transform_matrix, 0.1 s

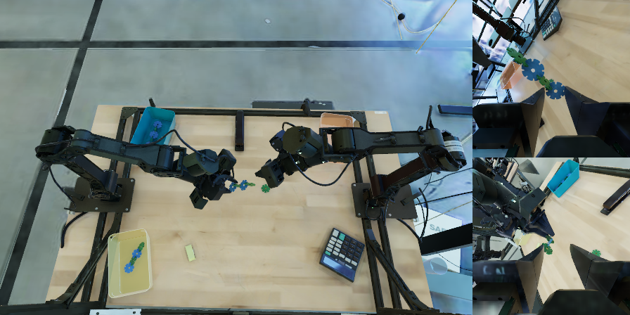R 6 -57 263, 1 71 -70, 65 -54 -54, 42. L -13 40 184, -1 -71 -71, -63 56 -54, 31. Camera -305 16 1027, 42 1 -91, 2 -100 0
right matrix: 0.763 0.646 0.010 0.006 0.448 -0.540 0.713 -0.057 0.466 -0.540 -0.701 0.263; gripper: 0.042
left matrix: -0.778 -0.628 -0.011 -0.013 -0.439 0.555 -0.706 0.040 0.450 -0.545 -0.708 0.184; gripper: 0.031

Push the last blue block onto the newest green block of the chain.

right matrix: 0.424 0.905 0.020 0.006 0.632 -0.312 0.709 -0.057 0.649 -0.288 -0.705 0.263; gripper: 0.041
left matrix: -0.982 -0.189 0.009 -0.014 -0.139 0.691 -0.709 0.040 0.128 -0.698 -0.705 0.185; gripper: 0.026
